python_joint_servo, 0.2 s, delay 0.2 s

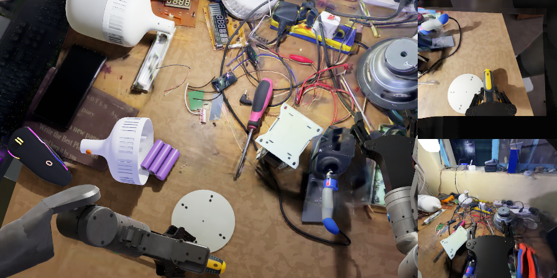R joints -22 9 3 -120 7 24 7, 462 -227 191, 95 16 -27, 16 -99 0, 72. L joints -36 61 81 -117 -17 22 -38, 211 70 34, -11 -60 -79, -98 18 0, 30. Camera 166 33 1009, 27 3 -96, 10 -99 0
right.servo_j([-0.389, 0.160, 0.049, -2.094, 0.130, 0.420, 0.129])
right.gripper.move(0.072)
left.servo_j([-0.623, 1.066, 1.406, -2.041, -0.289, 0.378, -0.668])
left.gripper.move(0.030)

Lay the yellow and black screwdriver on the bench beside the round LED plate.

left.servo_j([-0.606, 1.048, 1.419, -2.011, -0.275, 0.357, -0.652])
left.gripper.move(0.000)
